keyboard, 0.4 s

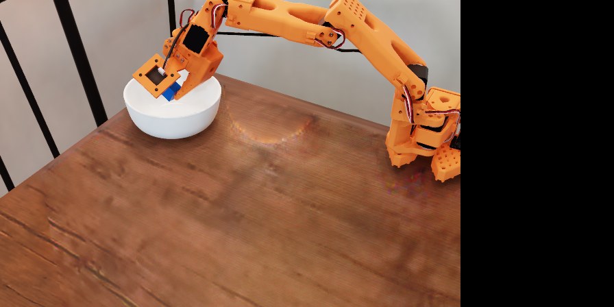R -83 421 701, -42 89 15, 71 43 -56, 18. Camera 485, 0 61 79, 100 0 0

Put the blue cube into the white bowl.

> a3 f19 w4 x18
